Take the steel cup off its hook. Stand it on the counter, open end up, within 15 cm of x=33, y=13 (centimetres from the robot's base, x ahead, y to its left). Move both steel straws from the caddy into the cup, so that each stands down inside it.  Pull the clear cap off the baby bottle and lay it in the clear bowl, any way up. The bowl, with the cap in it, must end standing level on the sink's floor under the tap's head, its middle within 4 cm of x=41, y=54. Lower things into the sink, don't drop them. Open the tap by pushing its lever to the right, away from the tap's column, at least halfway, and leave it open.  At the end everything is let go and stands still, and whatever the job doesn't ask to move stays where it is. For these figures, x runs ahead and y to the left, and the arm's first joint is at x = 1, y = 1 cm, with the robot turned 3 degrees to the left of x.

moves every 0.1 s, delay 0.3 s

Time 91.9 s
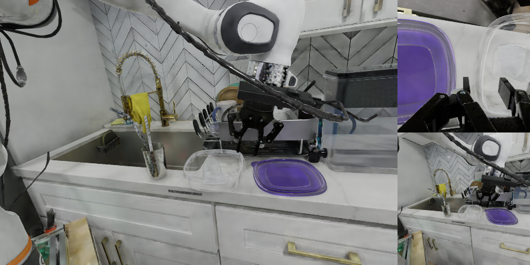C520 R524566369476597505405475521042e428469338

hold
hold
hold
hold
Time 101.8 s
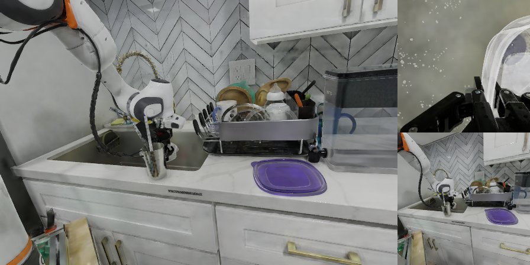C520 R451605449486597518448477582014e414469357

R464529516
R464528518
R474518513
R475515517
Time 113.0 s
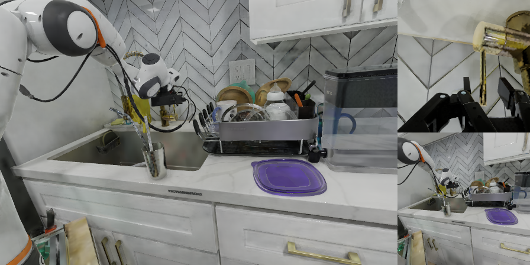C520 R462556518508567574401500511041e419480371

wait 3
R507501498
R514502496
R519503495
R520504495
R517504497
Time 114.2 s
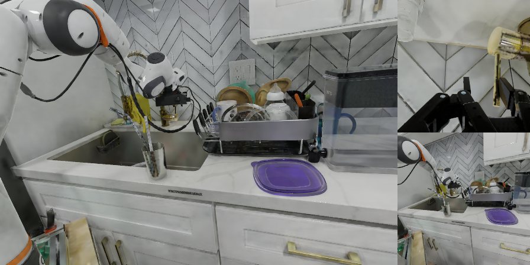C520 R468557515508568573401499512041e421480369

R513504503
R514504503
R513503504
R510503505
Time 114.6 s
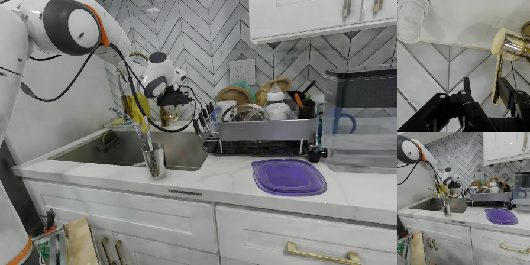C520 R470557514508568573401499512041e422480368

R508502507
R506502508
R505501508
R505501508
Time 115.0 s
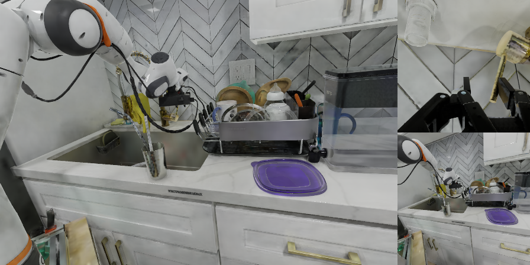C520 R472558513508569572401499512041e423480368

R505501508
R505501508
R504500507
R502500505
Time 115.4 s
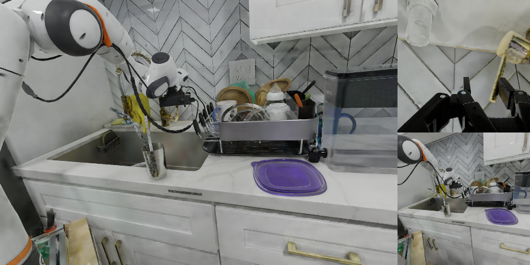C520 R472558513508568573401500511041e423480368

R501499503
R500498502
hold
hold
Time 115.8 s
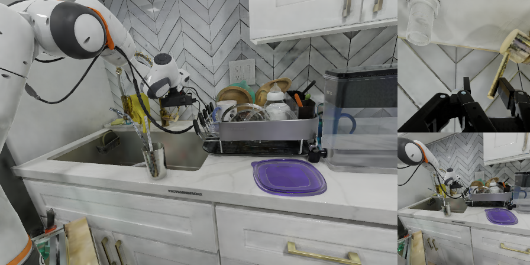C520 R473558515507568573401499511041e424481369

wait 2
R497490488
R495479477
R494466464500500500516
R491456452499500499516
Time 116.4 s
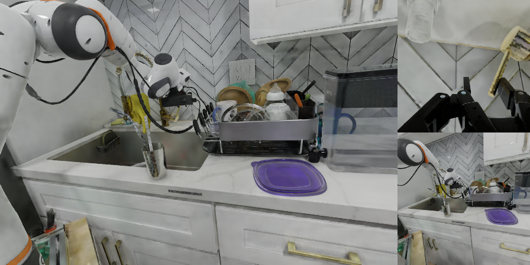C520 R473558515507567574401499511041e425481368

R490447443498499499540
R487444437496499499536
R487461448495499500529
R487481460495499500520
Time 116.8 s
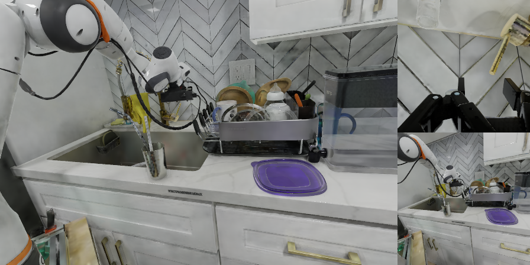C520 R475548511508564576401499512056e423477363

R488499472495499500511
R489509481495499500500
R492510485496499500500
R493507487496499500500
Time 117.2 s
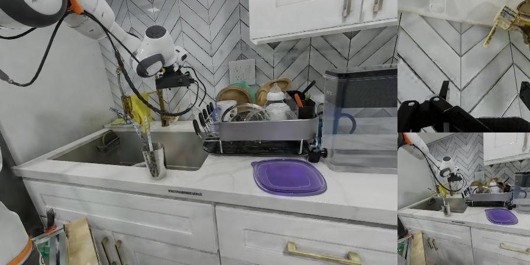C520 R474534501508564576401500511088e416469354

R494503488497500500500
R496499491
R498497494
R499498497
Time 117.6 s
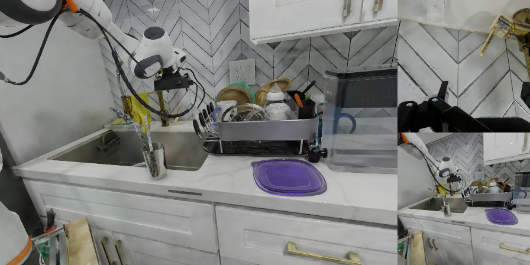C520 R472537498507566575401500510089e415467352

hold
hold
R502501502
R502501502
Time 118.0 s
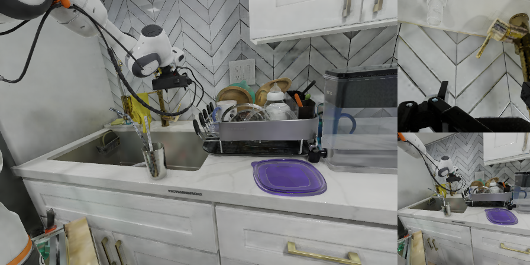C520 R471536496508567574400500510089e413466351

R502501502
R501501502
R501501503
R500501503
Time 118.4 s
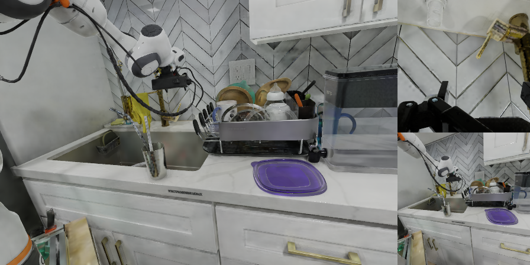C520 R471536496508567574401500511089e413466351

R500501503
R500501503
R500501503
R500500503
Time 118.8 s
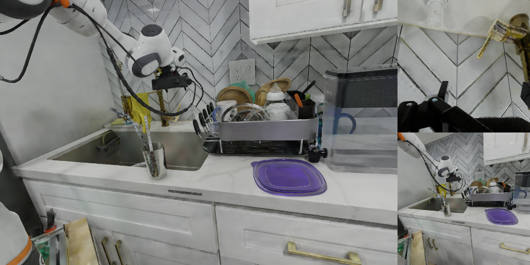C520 R471536496508567574401500511089e413466351

R500500503
R500499503
R501498502
R501498502
R502498502
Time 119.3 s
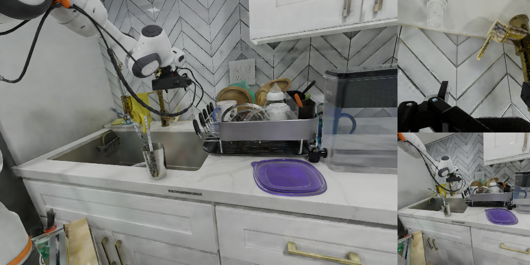C520 R471536496508567573401500511089e413466351

R501499502
hold
hold
hold
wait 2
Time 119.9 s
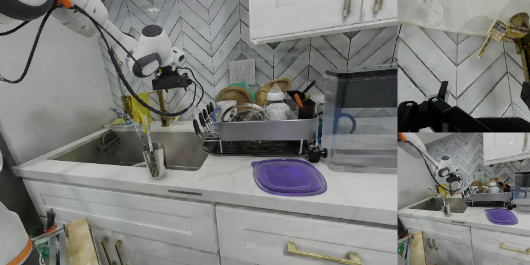C520 R471536497508567574401500511089e413467351

hold
hold
hold
hold
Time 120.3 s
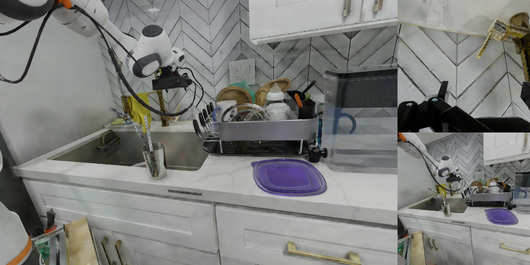C520 R471536497508567574401500511089e413467351

hold
hold
hold
hold
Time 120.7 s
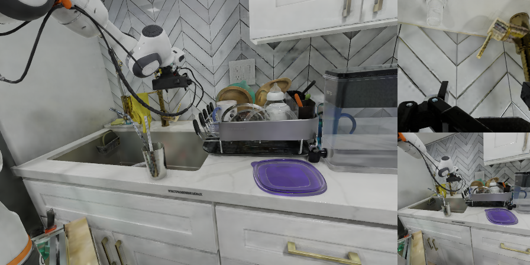C520 R471536497508567574401500511089e413467351

hold
hold
hold
hold
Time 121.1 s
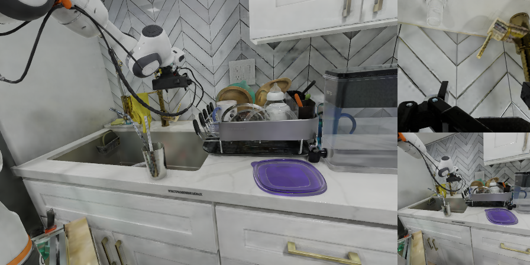C520 R471536497508567574401500511089e413467351

done
